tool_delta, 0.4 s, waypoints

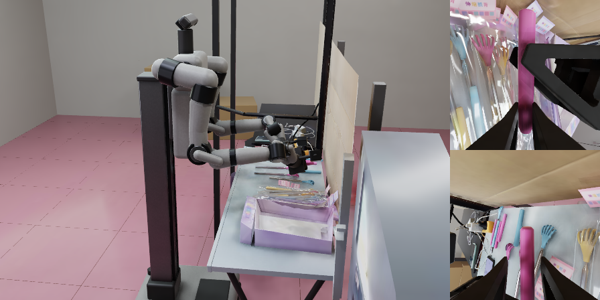R 326 693 1734, 55 43 71, 11 81 -57, 31. L 279 703 1746, 33 47 -82, -23 -80 -55, 12. Base. Camera 828, 0 34 94, 100 0 0

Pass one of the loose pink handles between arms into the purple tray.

R500501502500500500496 L500500500500500500495
